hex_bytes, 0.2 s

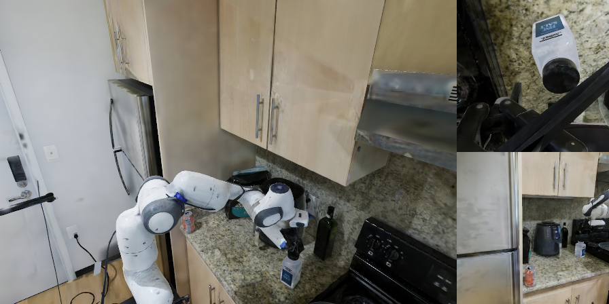R 275 815 834, 24 96 12, -46 0 89, 87. Camera 1048, 0 40 92, 100 0 0

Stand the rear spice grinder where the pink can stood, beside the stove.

80180480680080080001B
